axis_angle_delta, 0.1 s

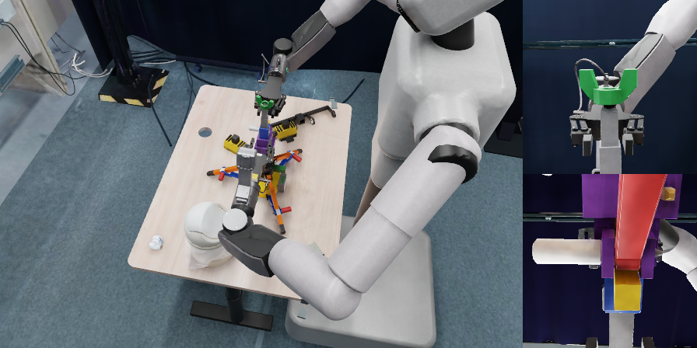R 357 -109 310, 2 100 2, -100 2 0, 31. L 357 -28 265, -1 -100 0, -100 1 -1, 40. Camera 214 696 1121, 11 -59 -80, -98 -19 0

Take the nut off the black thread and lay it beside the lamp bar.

right position: 0.3 -2.3 1.3; rotation: -0.68 0.52 -0.52 6.6; gripper: 4.0
left position: 0.0 0.0 0.0; rotation: 0.04 0.24 -0.97 0.1; gripper: 4.0
